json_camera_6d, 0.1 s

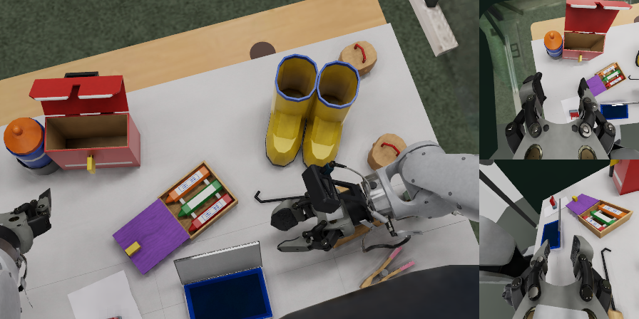R 63 118 957, -92 36 15, -20 -76 61, 42. L -303 57 841, -9 -41 91, 99 -14 4, 65. Camera 1048, 0 -27 -96
{"right": {"position": [0.063, 0.118, 0.957], "rotation": [-0.336, -0.534, -0.776, -0.204, -0.763, 0.614], "gripper": 0.042}, "left": {"position": [-0.303, 0.057, 0.841], "rotation": [-0.111, -0.904, -0.414, 0.990, -0.139, 0.038], "gripper": 0.065}}

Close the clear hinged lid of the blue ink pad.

{"right": {"position": [0.056, 0.121, 0.958], "rotation": [-0.336, -0.535, -0.776, -0.205, -0.762, 0.614], "gripper": 0.041}, "left": {"position": [-0.303, 0.057, 0.841], "rotation": [-0.112, -0.904, -0.413, 0.989, -0.140, 0.038], "gripper": 0.065}}
